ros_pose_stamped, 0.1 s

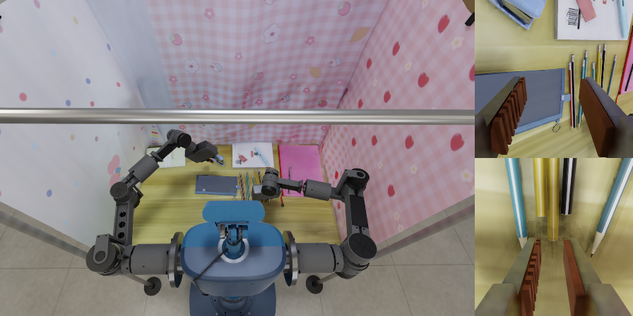R 352 -159 32, 3 1 -100, 13 -99 0, 14. L 531 96 138, 12 -55 -82, 1 -83 56, 33. Camera -172 3 1196, 56 -2 -83, -1 -100 2
right_pose: {position: {x: 0.3518, y: -0.1594, z: 0.0316}, orientation: {x: -0.998, y: -0.067, z: -0.017, w: 0.003}}
right_gripper: {position: 0.0136}
left_pose: {position: {x: 0.5310, y: 0.0956, z: 0.1384}, orientation: {x: 0.955, y: 0.020, z: 0.055, w: 0.292}}
left_gripper: {position: 0.0331}

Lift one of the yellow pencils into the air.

right_pose: {position: {x: 0.3549, y: -0.1586, z: 0.0174}, orientation: {x: -0.998, y: -0.068, z: -0.017, w: 0.004}}
right_gripper: {position: 0.0132}
left_pose: {position: {x: 0.5290, y: 0.0938, z: 0.1381}, orientation: {x: 0.955, y: 0.018, z: 0.055, w: 0.291}}
left_gripper: {position: 0.0318}
